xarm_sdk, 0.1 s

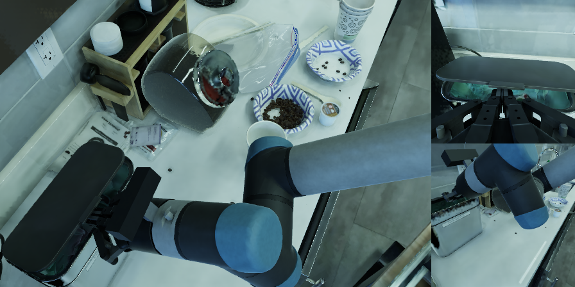R 485 561 243, 74 43 -51, 50 -86 0, 1. Camera 194 566 834, 40 -34 -85, -65 -76 0
arm.set_servo_cartesian([485.0, 560.6, 242.9, 179.9, -59.1, 30.4])
arm.set_gripper_position(13)

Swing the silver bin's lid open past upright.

arm.set_servo_cartesian([498.7, 564.8, 266.4, 180.2, -59.7, 30.1])
arm.set_gripper_position(0)
